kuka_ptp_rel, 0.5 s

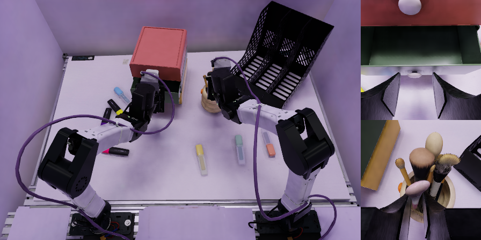R joints 30 105 67 12 19 13, 470 -83 128, 90 15 -41, 14 -99 -5, 15. L joints -28 93 50 20 -18 -8, 426 135 126, 91 -13 -38, -15 -99 0, 48. Camera -184 20 942, 53 2 -85, -1 -100 -3

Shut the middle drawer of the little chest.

R: PTP_REL {A1 -0.16, A2 0.04, A3 -0.27, A4 0.34, A5 -0.20, A6 -0.45}
R: GRIP(33.3)
L: PTP_REL {A1 1.83, A2 7.98, A3 9.56, A4 -2.51, A5 1.18, A6 0.46}
L: GRIP(48.0)
